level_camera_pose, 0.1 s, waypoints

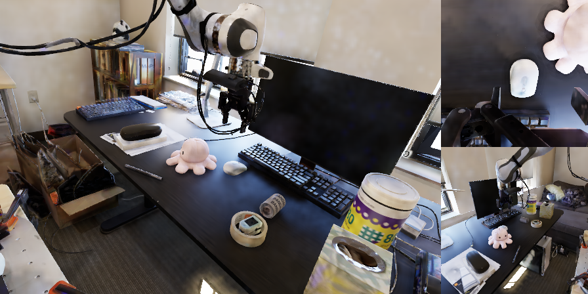R 79 287 734, 0 100 0, -67 0 74, 79. Camera 474, 6 44 89, 99 -13 0
R520572433500600500433500574079

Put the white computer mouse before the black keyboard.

R520572434500600500433500574078
